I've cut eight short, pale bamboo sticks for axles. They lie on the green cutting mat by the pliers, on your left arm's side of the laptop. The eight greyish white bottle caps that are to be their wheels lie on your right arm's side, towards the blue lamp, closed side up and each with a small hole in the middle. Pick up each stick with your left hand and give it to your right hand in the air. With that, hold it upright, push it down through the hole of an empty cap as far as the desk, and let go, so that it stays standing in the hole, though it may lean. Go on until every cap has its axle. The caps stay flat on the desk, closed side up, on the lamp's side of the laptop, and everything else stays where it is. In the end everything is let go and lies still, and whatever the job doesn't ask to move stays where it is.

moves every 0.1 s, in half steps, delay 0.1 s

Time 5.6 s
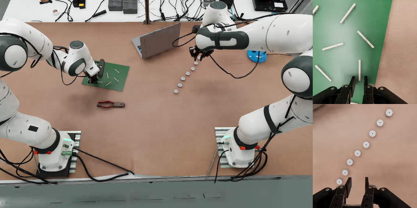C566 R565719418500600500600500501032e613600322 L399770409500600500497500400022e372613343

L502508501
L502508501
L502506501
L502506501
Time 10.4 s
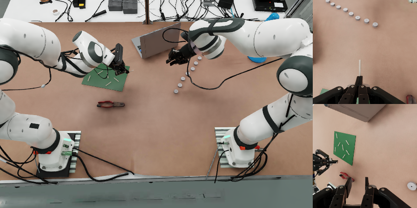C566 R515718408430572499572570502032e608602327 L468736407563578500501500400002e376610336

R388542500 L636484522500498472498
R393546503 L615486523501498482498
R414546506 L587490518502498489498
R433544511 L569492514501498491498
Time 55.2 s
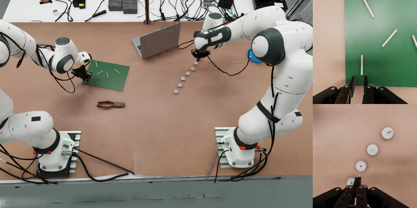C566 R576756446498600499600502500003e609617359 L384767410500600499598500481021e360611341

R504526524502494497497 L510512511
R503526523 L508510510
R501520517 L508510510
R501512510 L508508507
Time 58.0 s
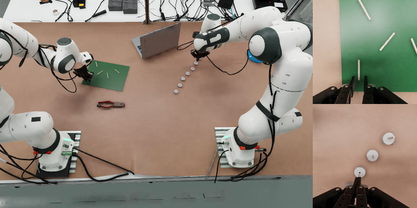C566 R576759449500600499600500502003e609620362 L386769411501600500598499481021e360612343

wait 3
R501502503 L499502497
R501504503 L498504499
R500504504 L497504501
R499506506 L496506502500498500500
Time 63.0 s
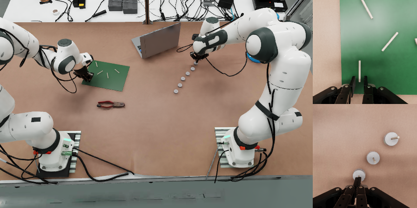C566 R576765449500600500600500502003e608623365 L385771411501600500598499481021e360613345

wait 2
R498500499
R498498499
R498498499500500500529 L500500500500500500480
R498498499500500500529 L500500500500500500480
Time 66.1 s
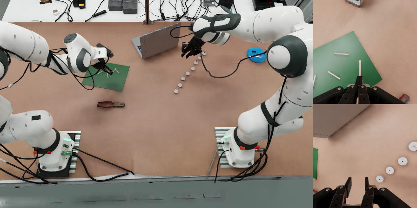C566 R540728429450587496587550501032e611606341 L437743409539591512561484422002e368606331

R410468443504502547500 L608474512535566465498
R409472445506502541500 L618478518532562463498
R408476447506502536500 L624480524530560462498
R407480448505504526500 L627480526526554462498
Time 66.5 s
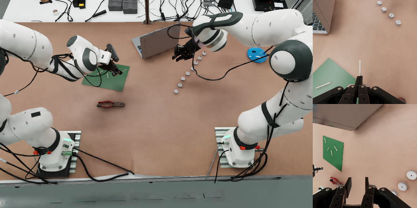C566 R526724421434575496575566501032e610605338 L452739407553584509532490406002e365609336

R406484450505504515500 L630482525523550462498
R401494454506504509500 L631482523520542468498
R394500454507504504500 L632484522519536472498
R405510463506504501500 L620488519516522482498
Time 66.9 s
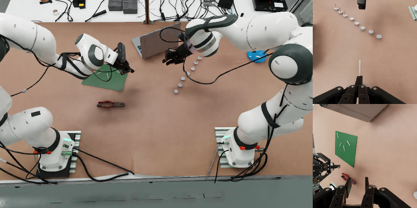C566 R511722411430571496571570502032e607605336 L472735408567574501507495400002e361616349

R414522476503506502500 L602494517512512488498
R435528496501508503500 L573500519510504495498
R447532510500508504500 L551502519508500498498
R461528521498508503500 L529504522505498499498
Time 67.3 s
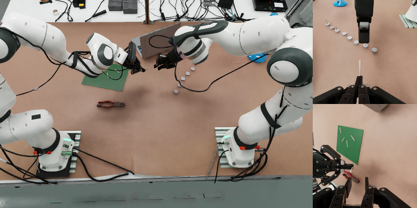C566 R501724405431572497572569504032e604605336 L487733407571571498500498400002e364621355

R470522526500508504500 L514506523
R476516528500508504500 L504510521
R480512525500508504500 L499512521
R482508522501508505500 L499512518
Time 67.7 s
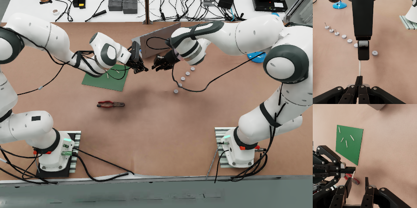C566 R499726405430572496572570503032e603607339 L489732408571570499499499400002e367621356

R483508520502506504500 L500512516
R484508518502506504500 L501510517
R484508518502506504500 L502510515
R483510520502506504500 L502510515
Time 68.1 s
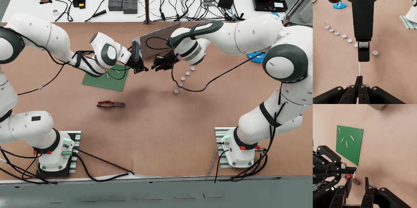C566 R498726405430572496572570503032e603607340 L489733408571570499500498400002e367622356

R485510521502506504500 L502508513
R483510520502506504500 L502506513
R483510520502506504500 L502506513
R483510520502506504500 L502506513
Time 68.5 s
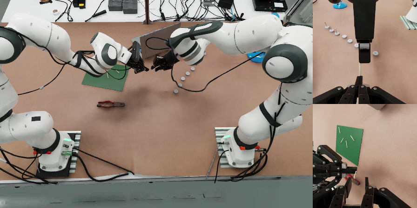C566 R498727405431572496572570503032e603607340 L490733409571570499500499400002e367622356

R483510520502506504500 L501506510
R485510521502506504500 L502506508
R485510521502506504500 L502504508
R485510521502506504500 L502504508
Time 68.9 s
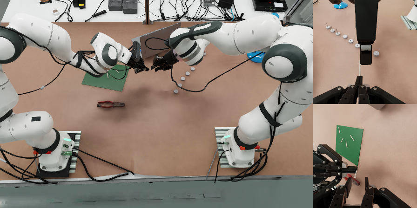C566 R498727406431572497572570502032e602608341 L490733409571570500501499400002e368622357

R483510520502506504500 L503504507
R485510517 L502502504
R488508512 L503500502
R492506509
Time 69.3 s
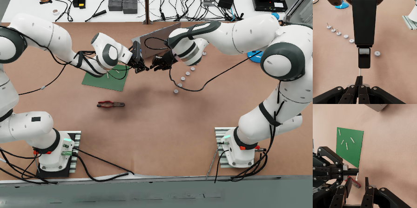C566 R496728407430571498571570501032e602609343 L490733410571570500501499400002e368623357

R495502509
R497502505 L502500501
hold
hold
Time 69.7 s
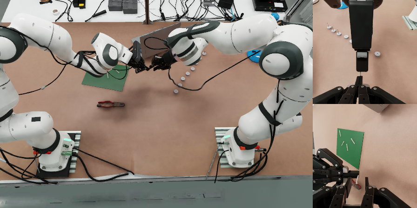C566 R495728408429571499571571501032e602609344 L491733410571570500501499400002e368623357

hold
hold
hold
R500500500500500500468
R500500500500500500468
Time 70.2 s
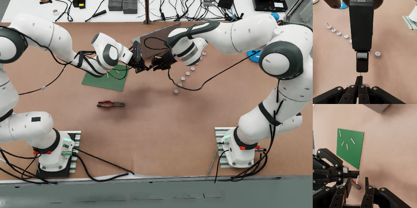C566 R495728408429571499571571502021e602609344 L491733410571570500501499400002e368623357

R500500500500500500470
R500500500500500500487
hold
hold
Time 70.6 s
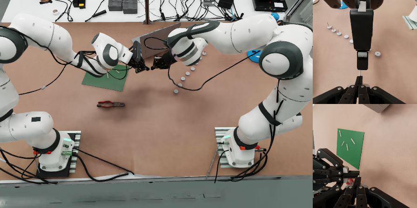C566 R495728408429571499571571502003e602609344 L491733410571570500501499400002e368623357

L500500500500500500519
L500500500500500500519
L500500500500500500519
L500500500500500500505
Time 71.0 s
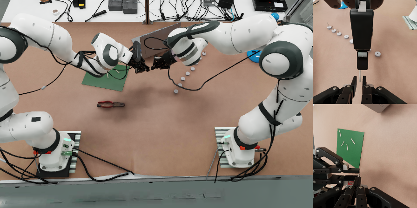C566 R495728408429571499571571502003e602609344 L491733410571570500501499400021e368623357

R512488500 L488490500
R525478501 L477478500
R557470511500500493497 L446474505503510507500
R587464518499500486497 L414472506509520512500
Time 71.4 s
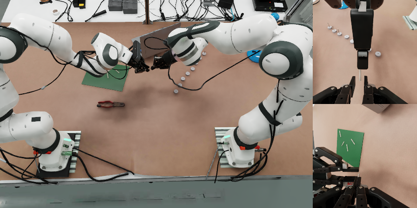C566 R496728409429571500571571501003e602609343 L490732411571570501501500400022e367622356

R614470520498498473497 L385482508514536523500
R632480517497500463497 L368494506520548529500
R639492514496500456497 L360510504525558536500
R638502511497500451497 L362518503529566541500
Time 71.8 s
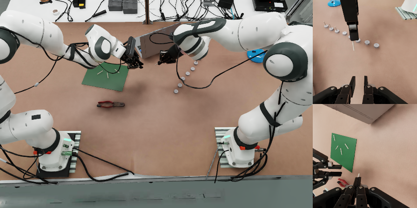C566 R510725417439579500579561503003e605607340 L476732415564577493482506402022e364619353

R635510512496502449497 L370522503531570542500
R636518515497502447497 L378522508531574542500
R634524518497504447497 L383524511531578542500
R633526520498504445497 L387524513531578542500
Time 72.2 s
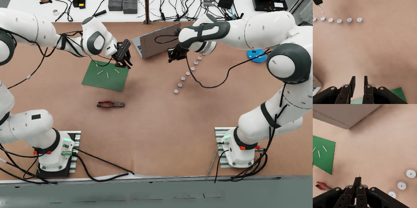C566 R529729422463593500593537504003e607605338 L456739418540591487443514419022e364617350

R628528524497504447497 L388526514531578542500
R621528529498504450497 L388528514528576543500
R615532535498504454497 L388530511526572542500
R608542538498504457497 L387530513524568538500
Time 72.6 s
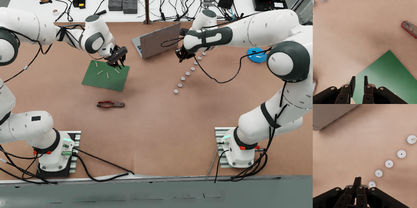C566 R546733427485599501599515504003e608606340 L442746422517598492416510447022e365617351

R604554537497504466497 L388532514521560534500
R601562538498504473497 L386538510518554532500
R597570538498504480497 L391548506512538523500
R592576537499504486497 L398554506506524513500
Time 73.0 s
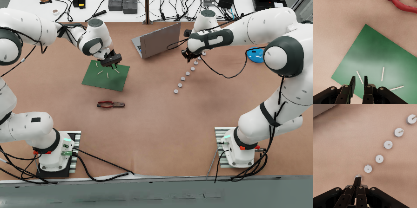C566 R560742432496600500600504503003e609609346 L428754426502600499405501468022e365618352

R575576534500504488497 L415558505501516505500
R562576528501502491497 L427564505501510503500
R546564521500500493497 L451558500499508502500
R534550514501498494496 L467550496498506499500
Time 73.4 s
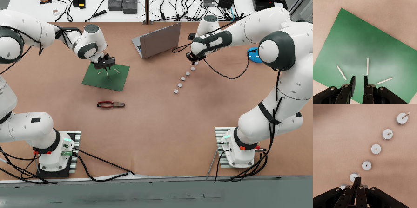C566 R566753435497600499600503501003e609612352 L418761427500600500404500470022e364620354

R526532511501498494497 L483534494498506499500
R523520509502498492497 L487520494
R522508506502498492497 L489508495
R522502506502498492496 L490502497
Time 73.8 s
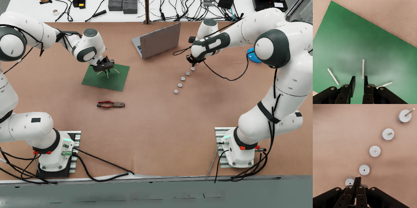C566 R567757436497600499600503501003e609615356 L417767427501600500404501471022e363622357

R522502506501498494497 L489498498
R520502505501500494496 L489498498
R521502504501500494496 L489500498
R521504504501500494497 L489500498
R521504504501500494497 L490502497
R523504505501500494497 L492502498
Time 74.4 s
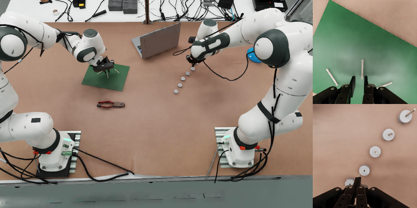C566 R566758436497600499600503501003e609615356 L417767427500600500404500472022e363622357

R523506505501500494497 L495502497
R521506504501500494497 L498502496
R521506504501498494497 L498502496
R521504504502498492497 L498504496
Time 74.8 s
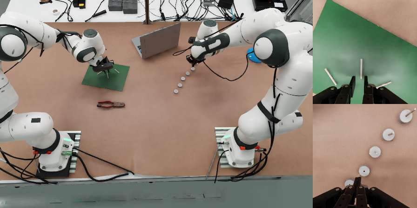C566 R567758436497600499600503501003e609615356 L416767427500600500404500472022e363622357

R521504504502498492497 L498504496
R521504504501498491497 L498504496
R521504504500500493497 L499504497
R518504501501502494496 L499504497
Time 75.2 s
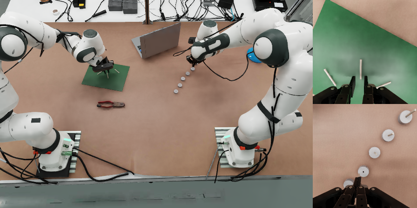C566 R568759436498600500600502503003e609615357 L416768427500600500404500473022e363623357

R512504500 L499504497
R507502500 L499504497
R505502499 L500504500
R503502499
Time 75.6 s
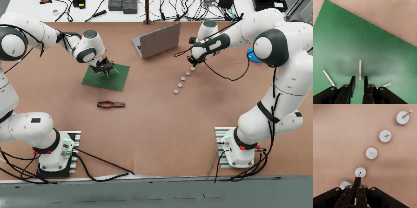C566 R569759436499600500600501502003e609616357 L416768427500600500404500473022e363623357

hold
L502502501
hold
hold
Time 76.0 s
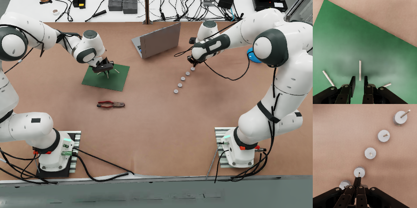C566 R569759436500600500600500501003e609616357 L416769426500600500404500473022e363623358

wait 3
R501502498 L501502503
L500504504
R499504497 L500506504
R499504497 L500506504
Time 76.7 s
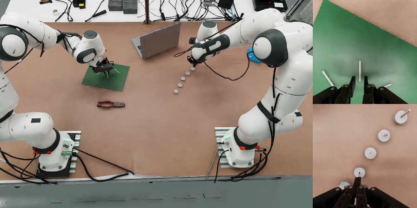C566 R569760436500600500600500502003e609616357 L416769426500600500404500473022e363623358

R499504497 L501506505
R500504500 L501504505
L501504505
R500504500 L501504505
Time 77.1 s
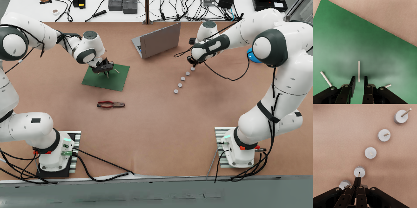C566 R569760436500600500600500502003e608616357 L415770426500600500404500473022e363623358

L503504507
R501504498 L504502505
L504502505
R501504498 L504502505
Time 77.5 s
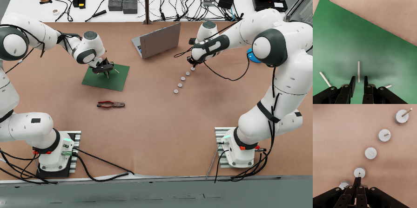C566 R569761436500600500600500502003e608616357 L416770426500600499404500474022e363624359

L501502505
L501504505
R501502498 L501504503
R500502500 L502504501
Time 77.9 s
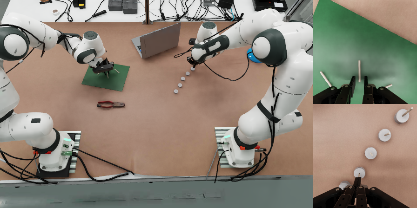C566 R569761436500600500600500502003e608616358 L416771427500600500403500474022e363624359

R500504500
R501504498
R501504498
R501504498
